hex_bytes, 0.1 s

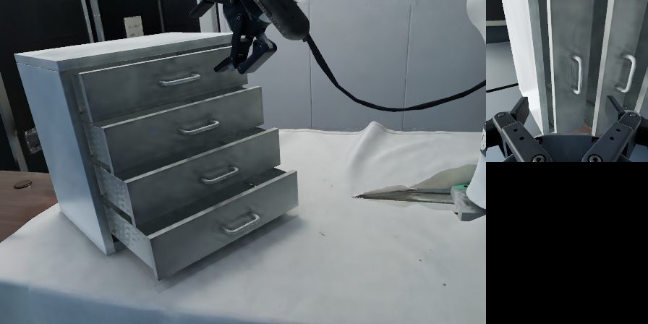R -61 60 638, -69 49 53, 33 86 -38, 88. Camera 409, -3 38 93, 100 8 0

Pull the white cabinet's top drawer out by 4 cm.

done
